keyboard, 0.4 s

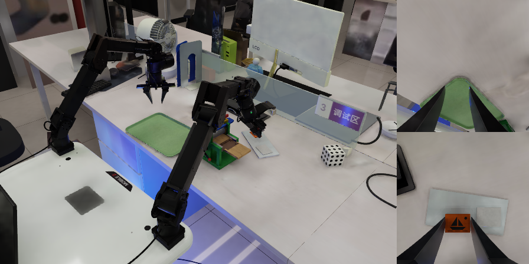R 228 706 1060, 37 92 16, 39 0 -92, 43. L -187 692 1292, 0 100 -1, 99 0 10, 40. Camera 754, 0 55 83, 100 0 0

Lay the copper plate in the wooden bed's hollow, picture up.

R> f1 x43
